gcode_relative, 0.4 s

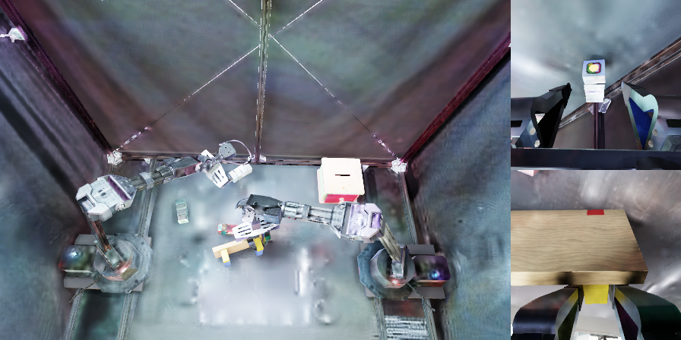R 56 -11 84, -34 -13 -93, 34 -94 1, 22. L 335 125 80, 28 -41 -87, 81 58 -1, 62. Camera -226 22 1221, 45 -1 -89, 2 -100 2

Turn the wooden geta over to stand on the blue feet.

T1 G91 G1 X-3.7 Y-1.0 Z1.4 A1.2 B-2.9 C0.0 S0.0
T2 G91 G1 X0.0 Y0.0 Z0.0 A0.0 B0.0 C0.0 S62.8
